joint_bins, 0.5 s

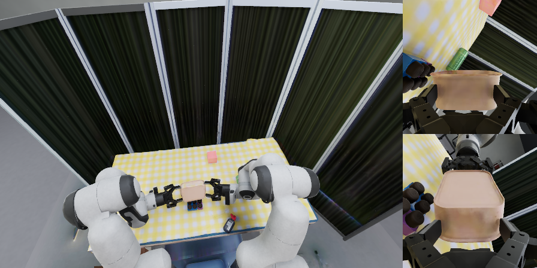R joints -18 22 15 -147 96 106 86, 418 -37 124, 22 96 -15, 53 1 85, 80. L joints 18 20 -1 -150 -89 99 3, 402 122 125, 29 -95 -15, 54 3 84, 80. Camera -71 -7 1138, 70 -2 -72, -7 -100 -3

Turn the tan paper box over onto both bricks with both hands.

138 106 132 116 131 163 202 240 115 106 122 115 124 167 53 239
